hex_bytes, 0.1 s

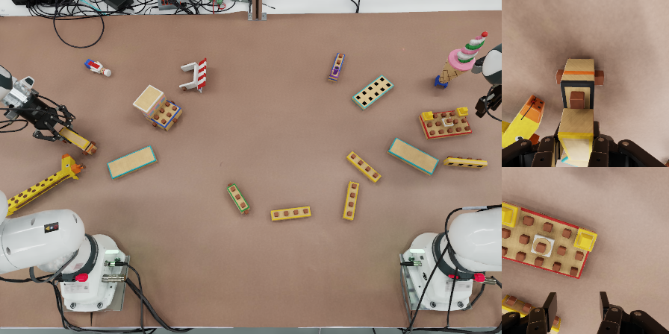R 759 916 537, 14 98 -15, 88 -5 46, 52. L -631 976 483, 44 86 -25, 49 0 87, 32. Camera 1038, -1 94 35, 100 1 0

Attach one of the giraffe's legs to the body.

7B88008077C179974B6D08018037FB800800800FF2
